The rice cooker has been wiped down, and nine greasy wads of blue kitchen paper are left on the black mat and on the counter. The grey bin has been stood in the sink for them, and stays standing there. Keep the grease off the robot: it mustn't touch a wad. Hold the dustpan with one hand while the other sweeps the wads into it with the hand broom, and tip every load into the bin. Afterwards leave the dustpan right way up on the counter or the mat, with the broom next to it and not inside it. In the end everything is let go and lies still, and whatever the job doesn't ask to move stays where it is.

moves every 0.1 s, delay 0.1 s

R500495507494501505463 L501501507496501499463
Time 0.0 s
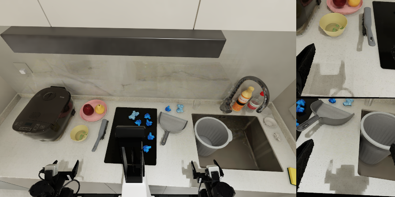C551 R567692308496530595600495505101 L400693308498530595600499503101

R500487515488503510463 L502500513492501498464
R499487523483503512476 L503502517489501498477
R498491527481504511494 L502501518489501498495
R493496532480503510500 L503502520489501498500
R494498536479505508500 L508504522489503497500
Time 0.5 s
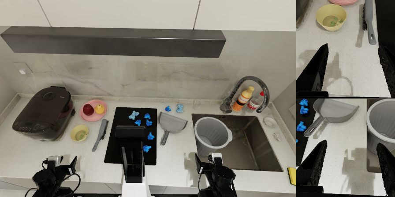C551 R566687314495545589599511501065 L400695313498542591600498503065

R493505538479507506500 L507507521490501498500
R481509539480501507500 L507508520490501499500
R481510529485498504500 L506505515493501500500
R487513528487503501500 L507505514495501500500
R484515529487504501500 L507507515495501499500
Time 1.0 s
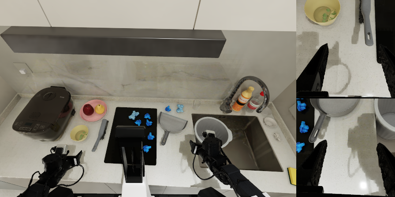C551 R562688330495569573597521486065 L404698322502558582600496500065

R479516533486503502500 L508509516493502499500
R478521531486503500500 L506510515493500501500
R477524529487504499500 L506510515494500501500
R475526527487503499500 L509511514494502500500
R482519519491501499500 L506507510496501500500
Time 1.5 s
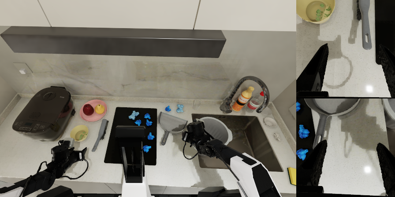C551 R554694343499581558595520474065 L407704328504566575600497498065

R481521517492501498500 L507507510496500500500
R479524517492503497500 L508509512496500500500
R473528520492503497500 L510513514494501501500
R480523513493501498500 L506509510496500501500
R480524511494501497500 L507509509497501501500
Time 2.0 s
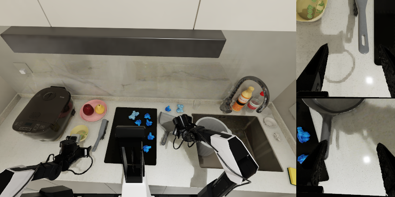C551 R546704350504588548594513468065 L411709333504573568600498496065

R478526512494502497500 L508510510497501501500
R473529513493502496500 L509514510495501501500
R480525508494501496500 L507510508496500500500
R482522505496500497500 L506508507497500500500
R485519504497501497500 L505506507
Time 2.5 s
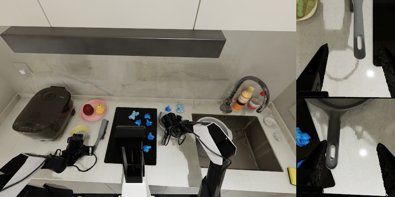C551 R537714355509592539593506464065 L414715335505578563600499494065

R485516504498501498500 L505506506499500501500
R487515503498501498500 L504506505498499501500
R489512503 L504504505
R491509503499500499500 L503503505499500500500
R492508503 L502502504
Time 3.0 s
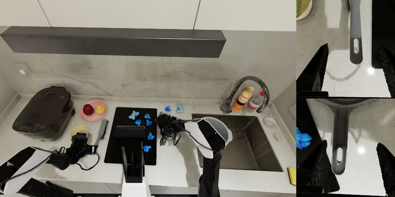C551 R532720356512593536593502463065 L416718337504580560600500494065

R492507503499501499500 L502502504
R492507503 L502502505500500500500
R492507503 L502502504
R494505502500500499500 L502501503
R496502502 L501499503
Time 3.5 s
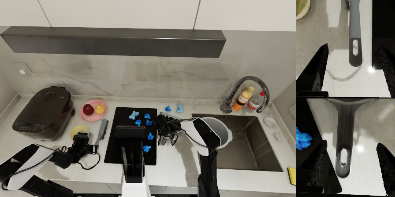C551 R530723356514593534593500462065 L416719338504581559600500493065

R497500503 L501499503
R498499502 L500499503
R498499502 L500499502
R498499502 L500498502
R498500502 L500499502
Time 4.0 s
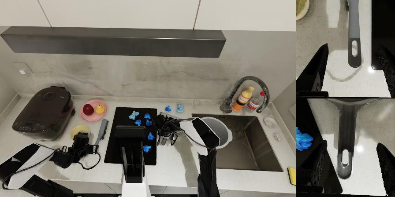C551 R530724356514593534593500462065 L417719338504580559600500493065

hold
hold
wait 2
R500512505 L501514503
R500524509 L502529507
R502526507 L500534501497501501500
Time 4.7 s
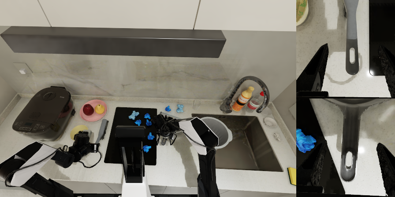C551 R528725358513592536593501462065 L418720341505578563600499493065

R504522503 L498527498496500502500
R504517503 L498517500
R503512502 L499513500
R503509500 L498511498
R502505499499500500460 L498505498499500500460
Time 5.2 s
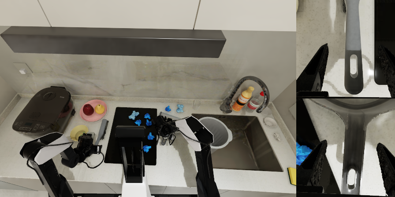C551 R529733361514593535593500462065 L418730342504579561600500493065

R502503499499500500460 L499503498499500500460
R501502499499500500460 L499501498499500500460
R501502499499500500467 L499501498499500501467
R501502499499500500474 L499501498499500500479
R501502499499500500474 L499501497499501500479
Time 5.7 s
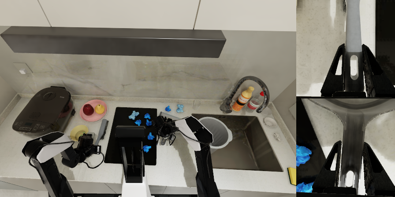C551 R529733361514593535592500462027 L418731342505580560600500493021

R501502499500500500474 L499501498499500500479
R500494499 L499490499
R501485499501500499490 L500480499
R500472499 L501462502
R499461500504500499490 L502449506504500499490
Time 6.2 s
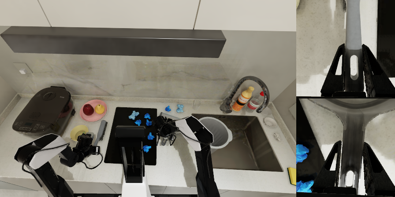C551 R530732359516593533593498462027 L417728339503583556600501493021

R497468504506500501490 L503460509506500499490
R497482504505500502490 L503479508505500499490
R499492502 L502496504
R499495502 L501498503
R499496502 L501497504
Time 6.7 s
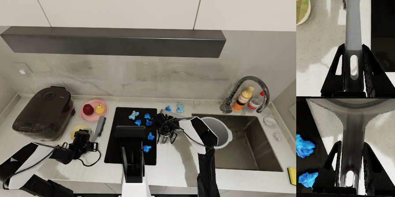C551 R530724360516592536593499462027 L417717341503581558600501493021

R499496501 L501496504
R499497501 L501497503
R499498501 L501499502
hold
hold
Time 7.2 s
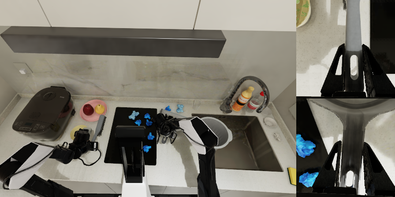C551 R530724360516592536593499462027 L417717342504580559600501493021

hold
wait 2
R504499486499494500490 L505500498500503500490
R507498471499488499490 L510500497500505500490
R508497467499488500490 L511500497500505500490
R507495467500487501490 L511500497500506500490
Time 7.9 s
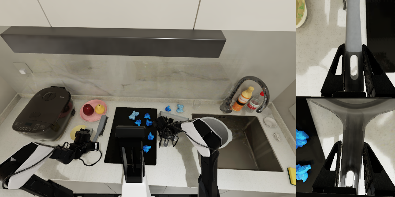C551 R531724354514592537596498471027 L420716341506580559599500489021

R509495466500485501490 L512501497500507500490
R508496471499488501490 L510501497500506500490
R509495472499487501490 L512501496499506500490
R509496469500484501490 L514501496499507499490
R508496475500489501490 L511501497499506500490
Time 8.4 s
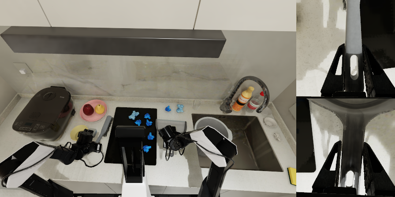C551 R535723339504592538600498495027 L425716340512580558598501479021

R509496475500488501490 L512500499500506500490
R509496472499484501490 L515499499500507500490
R513496466498482500490 L517500498500508499490
R512495470500481501490 L518500498500509499490
R511495473500481502490 L518500499500509500490
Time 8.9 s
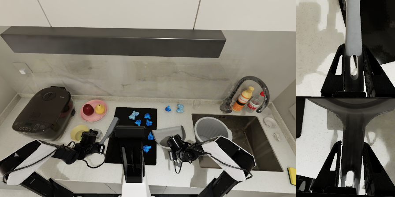C551 R540722325495593535597497522027 L431717339519580556595501468021

R511495474500482501490 L518500499500509500490
R511495478500483501490 L517502499500508500490
R510496478499483501490 L516503499500508499490
R510497481499483500490 L515507500500507499490
R508497482499482500490 L513509500500506500490
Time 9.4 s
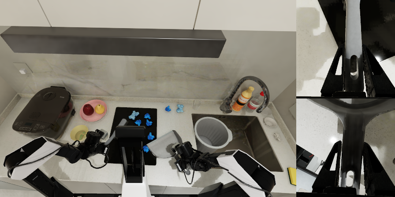C551 R544721314482594530584499554027 L439717339526580554589501455021

R506497485499483501490 L510513498499505500490
R505497486499483501490 L509514498499505500490
R504507490498487499490 L505517497499503500490
R502516493497490498490 L501519497
R499526496495494496490 L499520497
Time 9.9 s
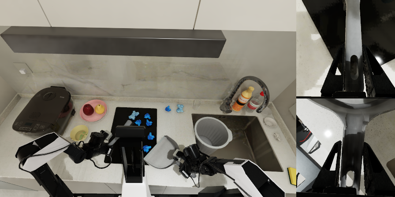C551 R546721308474594523565499576027 L444723339531579553586500449021

R499531498494498495490 L498520497
R499523497495499496490 L508513503499505501490
R501513494495499498490 L518507509498511501490
R501504496 L526501512499513500490
R501502497 L527499512501513499490
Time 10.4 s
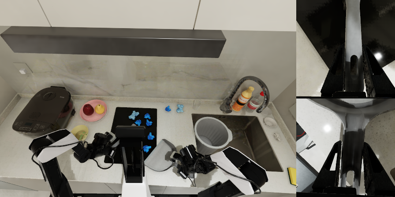C551 R545729308477596519562499578027 L449729340535581547580500440021

R500502497 L526500506500514500490
R501502497 L527500501499514500490
R500502498 L526499495500513499490
R501501498 L526499490500513499490
R501501498 L524500483499512500490
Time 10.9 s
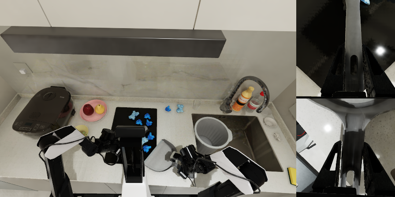C551 R545729308477596518562500578027 L461729342545581539565501424021

L523500480500510499490
L520500477500509499490
L518499475500508500490
L515499473499506501490
L514497473499505500490
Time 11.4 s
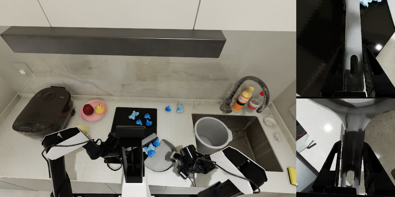C551 R545729308477596518562500578026 L471728333551580532553500415021

L514497472499505500490
L514496472500504500490
L515497472500503500490
L515498472
L509500480
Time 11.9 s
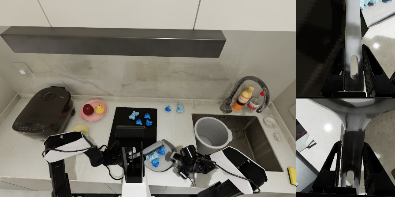C551 R545729307477596517562500579026 L478726321553580530549500413021

L501493491
L495488500
L496487503
L498486505
L497489503
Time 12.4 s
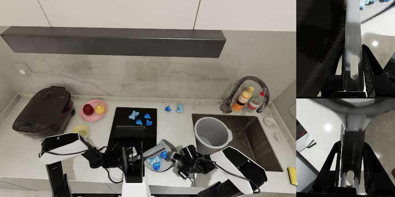C551 R545729307477596517562500579026 L478723317552581528547500412021

L497489504
L498490504
L498491503
L498491503
L498491503
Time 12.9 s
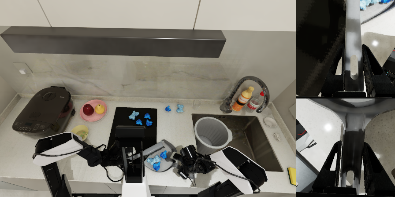C551 R545729307477596517562500579026 L477719318552581528547500412021

L499493503
L499495502
L500498501
hold
hold
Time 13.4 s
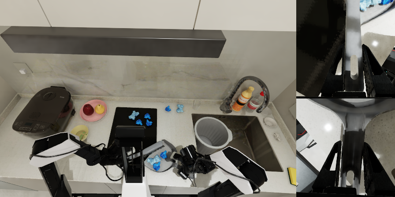C551 R545729307477596517562500579026 L477717319552580528547500412021

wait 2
R501493499503500503490 L497492513
R502486498505500506490 L494484526
R504481499507501507490 L492478536501497499490
R503484503507502505490 L494484526501497499490
R512486506506502504490 L502492525
R520486507505501503490 L509496530499498500490
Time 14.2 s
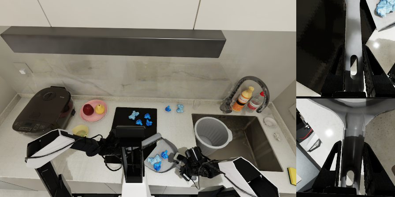C551 R547725305470593520560502580026 L475710329553580529548500412021

R529485511505505501490 L513496537500497500490
R520488512505506501490 L509498524
R525492513503506498490 L513503521
R530494511501502497490 L520506523499499501490
R539495515500506496490 L526509529
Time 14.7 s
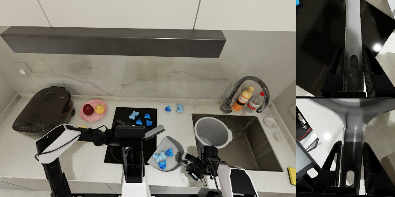C551 R556720307467591524559500581026 L481709342552580530550500413021

R529497511499506498490 L517508519
R528498509499506498490 L517508518
R531497510499503498490 L522508521500499500490
R537496512499504497490 L528509527500498500490
R527498509498504498490 L518510517
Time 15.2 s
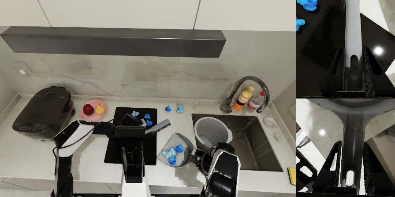C551 R570718312472593525561497579026 L492712353552580531551500414021

R526498508498503498490 L518509518
R530497509 L522508522500498500490
R537496511500503497490 L528510527
R527498508499503498490 L518510518
R527498508499502498490 L518511518
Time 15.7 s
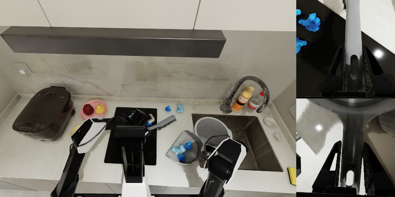C551 R583716316476594524563496578026 L503715362551580531552500415021

R532497509499501498490 L521511522500498500490
R539496511499502497490 L527513526
R539497510498503498490 L517524517
R540497510498502497490 L509529510
R539498510498502497490 L502529505
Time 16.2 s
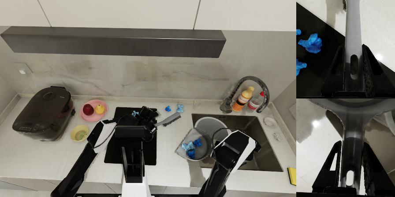C551 R598714320480595524563494577026 L512722371551580532554500416021

R539498510499502497490 L502520503
R539497510 L500514500
R538497509499501498490 L499511499
R539498510498501497490 L498510499
R539498510498501497490 L499508499
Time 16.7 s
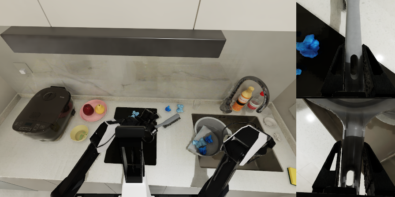C551 R615712325485596523564492576026 L513729372551580533554500416021

R538499510499501497490 L499507499
R538499509499501497490 L499506499
R539498509498501497490 L499506499
R538498510498501497490 L499505499
R539499510499501497490 L499504499
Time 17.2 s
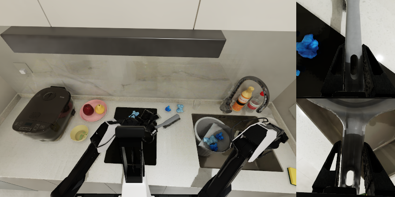C551 R633709330490597521564490576026 L513730372551580533554500416021

R539500510 L499504499
R539500509499501498490 L499503499
R530493510496501492490 L499503499499500501519
R521484512493500487490 L499502500500500501519
R503474515493498484490 L498500499504500494516
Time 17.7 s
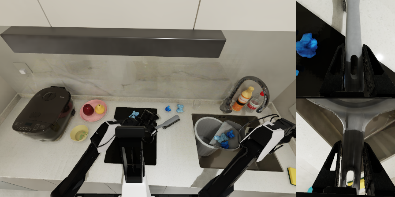C551 R649707334498599516565489575026 L513731372550580532554500416030

R489469518493496483490 L497499498508500488500
R480466519492496482490 L492500495508500487500
R478465521493495481490 L492500496508500487500
R477469522493495483490 L493500496508500488500
R478473521493496485490 L493502496507499489500
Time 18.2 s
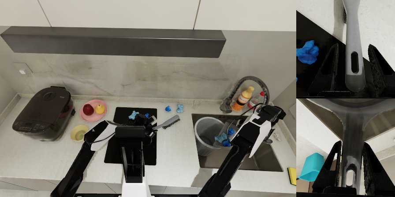C551 R644695339525597499559485579026 L513729372566562542554500416039

R483481517495496489490 L495502496505499492500
R486486515497497491490 L496502496504500494500
R488488512497498492490 L497501497504500494500
R489489512497498493490 L497502498503500495500
R491490511498498494490 L497504498502500497500
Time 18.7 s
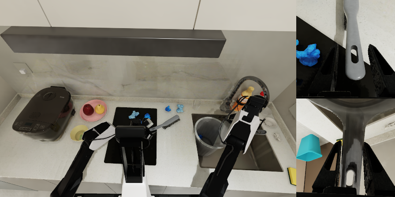C551 R638688345541591491554484583026 L511727371574546548554501416039

R493493509498498495490 L498504498501500497500
R494494507498499496490 L498504498501500497500
R496496506499499497490 L498504499
R499498504 L497503498504500494500
R501499502 L497500497507500488500
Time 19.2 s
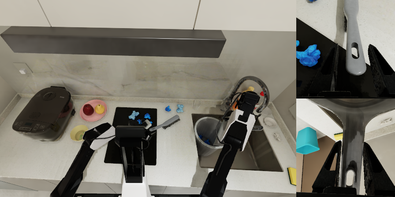C551 R634685348546588489551484584026 L511728371577541550554501416039

R501498501 L495505495508500487500
R501498501 L494507495508500488500
R501498501 L496507497504500493500
L498507498
L500503499
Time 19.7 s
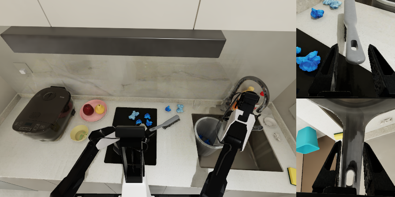C551 R634685348546588488551484585026 L509727370583517553554501416039

hold
hold
hold
R489506493504505505490 L500501499499499500461
R478512485509509511490 L500501500499500500461
R470513479510510513490 L500501500500500501475
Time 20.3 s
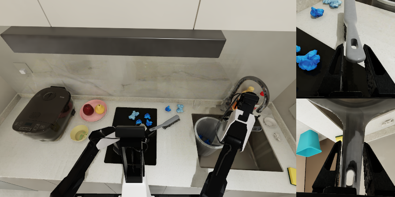C551 R632688347542590490555483582026 L509727370583517554554500416023

R470509477511511511490 L500500500500500500479
R480503485507506507490 L500500500500500500479
R480504485507506507490 L501485502500500500479
R475509486509508509490 L501471504
R477508485506506508490 L501469505
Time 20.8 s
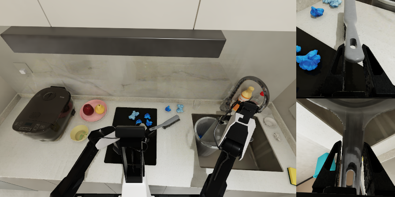C551 R620695340524597499570484570026 L509726370582519553554500416021

R477508487507506507490 L508470511501497500490
R473512487509508509490 L516474515499496502490
R474511486507507509490 L518475514499497501490
R474510487507506508490 L520474518499496501490
R471512489509507508490 L522480521498494502490
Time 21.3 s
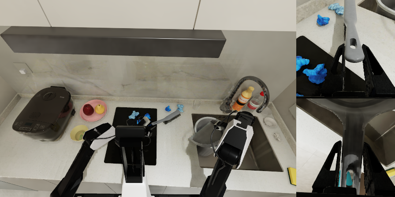C551 R608702334509599508580488559026 L513717376579525557559500419021

R471512488507507508490 L522484519499495502490
R470512489507506508490 L523485519499496502490
R468513491508506509490 L523487520498495503490
R468513490507505508490 L523486519498495502490
R480507494505502505490 L516488511
